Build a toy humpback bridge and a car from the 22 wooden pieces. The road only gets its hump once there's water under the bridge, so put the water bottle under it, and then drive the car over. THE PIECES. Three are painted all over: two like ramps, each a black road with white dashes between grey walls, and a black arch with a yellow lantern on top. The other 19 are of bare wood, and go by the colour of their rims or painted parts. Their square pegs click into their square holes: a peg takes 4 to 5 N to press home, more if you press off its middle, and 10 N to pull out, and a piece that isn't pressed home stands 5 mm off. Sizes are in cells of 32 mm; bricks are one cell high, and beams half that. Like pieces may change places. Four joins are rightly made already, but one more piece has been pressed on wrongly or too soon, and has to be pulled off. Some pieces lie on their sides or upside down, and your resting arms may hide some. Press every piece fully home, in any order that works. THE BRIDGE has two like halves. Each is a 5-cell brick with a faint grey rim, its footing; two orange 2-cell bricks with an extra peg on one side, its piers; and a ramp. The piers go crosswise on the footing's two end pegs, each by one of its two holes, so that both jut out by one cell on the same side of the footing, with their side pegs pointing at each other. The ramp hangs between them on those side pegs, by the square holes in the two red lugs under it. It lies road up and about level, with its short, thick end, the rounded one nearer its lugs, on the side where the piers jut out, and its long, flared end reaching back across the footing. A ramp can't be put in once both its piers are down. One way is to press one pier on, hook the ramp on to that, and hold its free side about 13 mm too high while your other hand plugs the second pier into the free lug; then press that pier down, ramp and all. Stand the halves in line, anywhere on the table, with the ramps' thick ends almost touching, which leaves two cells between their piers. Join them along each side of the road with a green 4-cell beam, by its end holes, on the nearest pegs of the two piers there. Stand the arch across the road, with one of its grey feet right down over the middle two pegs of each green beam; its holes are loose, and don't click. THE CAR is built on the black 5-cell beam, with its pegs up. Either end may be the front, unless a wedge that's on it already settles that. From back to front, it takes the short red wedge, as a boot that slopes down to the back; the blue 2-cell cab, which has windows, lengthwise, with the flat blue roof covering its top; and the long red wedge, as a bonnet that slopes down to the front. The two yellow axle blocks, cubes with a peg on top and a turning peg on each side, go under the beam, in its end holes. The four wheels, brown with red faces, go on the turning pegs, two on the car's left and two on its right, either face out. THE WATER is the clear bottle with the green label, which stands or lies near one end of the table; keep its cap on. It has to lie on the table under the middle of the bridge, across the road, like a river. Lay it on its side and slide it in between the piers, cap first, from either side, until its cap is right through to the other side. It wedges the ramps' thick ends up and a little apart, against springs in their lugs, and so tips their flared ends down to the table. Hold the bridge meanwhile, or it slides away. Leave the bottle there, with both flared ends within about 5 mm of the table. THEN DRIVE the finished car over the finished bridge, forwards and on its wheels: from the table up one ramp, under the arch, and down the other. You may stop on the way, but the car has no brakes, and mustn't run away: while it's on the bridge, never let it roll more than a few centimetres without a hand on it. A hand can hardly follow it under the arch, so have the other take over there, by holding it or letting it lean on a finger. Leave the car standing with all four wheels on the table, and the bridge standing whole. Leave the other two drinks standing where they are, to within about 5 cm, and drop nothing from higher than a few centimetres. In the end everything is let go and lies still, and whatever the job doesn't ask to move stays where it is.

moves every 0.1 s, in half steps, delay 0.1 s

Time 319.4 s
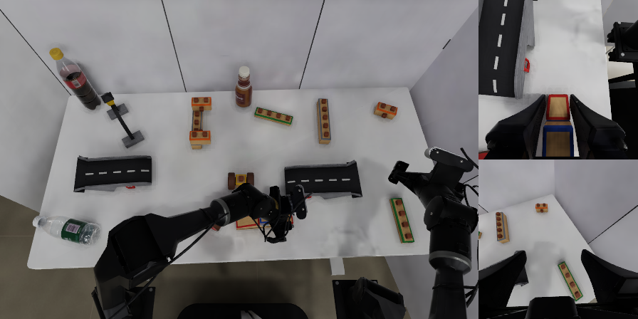C565 R615670323530569566591501458099 L539707304550587505507502400035

L500500500500500500489
L500500500500500500489
L500500500500500500489
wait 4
L498474501500498500490
L498448501498498501490
L488428503493484503490
L480410508491472504490
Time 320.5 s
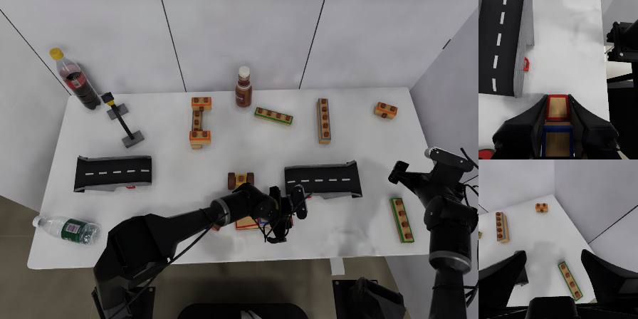C565 R615670323530569566591501458099 L538706304548587504508500400031

L471404514493462505490
L464406517493456505490
L458410519496454506490
L455414523496452506490
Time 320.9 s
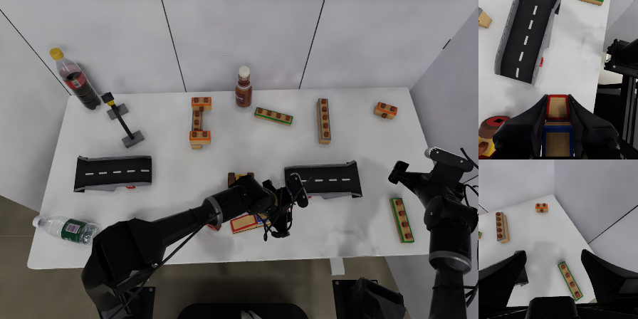C565 R615670323530569566591501458099 L534693305544589509528496404031

L454416525497450503490
L452416526499450503490
L452422526502450499490
L450428527503450501490
